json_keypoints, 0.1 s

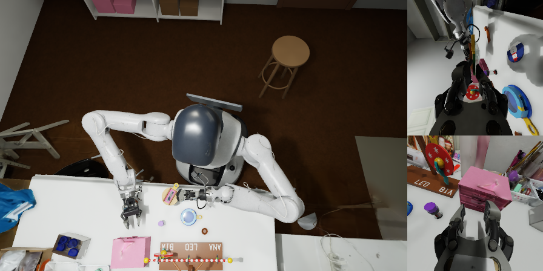R 484 -245 122, 87 44 -22, 48 -86 18, 45. L 285 -68 127, 28 -95 -13, -4 13 -99, 6. Camera 328 77 1340, -31 -8 -95, -25 97 0
{"right": {"points": [379.9, -297.9, 148.0, 468.6, -216.7, 116.3, 500.1, -272.7, 128.0]}, "left": {"points": [251.8, 46.4, 142.8, 284.4, -66.2, 114.1, 285.5, -69.5, 139.6]}}

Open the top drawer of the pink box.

{"right": {"points": [382.8, -293.4, 139.3, 478.5, -218.6, 112.0, 504.9, -279.0, 119.3]}, "left": {"points": [251.8, 46.3, 143.1, 284.5, -66.6, 117.0, 285.4, -69.1, 136.8]}}
